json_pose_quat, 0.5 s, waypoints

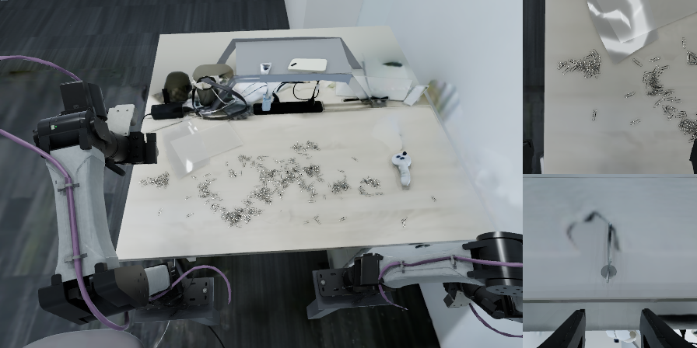R 34 -551 -2, 71 1 -71, 0 100 1, 31. L 275 290 321, 49 -1 -87, -1 -100 1, 90. Camera -135 16 867, 52 -3 -85, -7 -100 0
{"right": {"position": [0.034, -0.551, -0.002], "rotation": [0.382, 0.001, 0.924, 0.005], "gripper": 0.031}, "left": {"position": [0.275, 0.290, 0.321], "rotation": [0.005, 0.968, -0.005, 0.251], "gripper": 0.090}}

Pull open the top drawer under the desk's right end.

{"right": {"position": [0.057, -0.564, -0.022], "rotation": [0.377, 0.010, 0.926, -0.016], "gripper": 0.030}}
